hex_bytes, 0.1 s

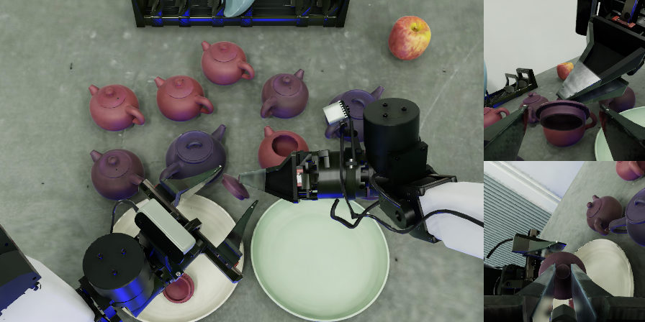R 16 583 330, -97 22 8, 22 82 52, 13. L -6 591 318, 67 -1 74, 72 22 -65, 61. Camera 724, 1 85 52, 100 -1 0

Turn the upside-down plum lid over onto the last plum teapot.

82C7F67C381980D7EBFFF7F07FD7827FD7F28014D4
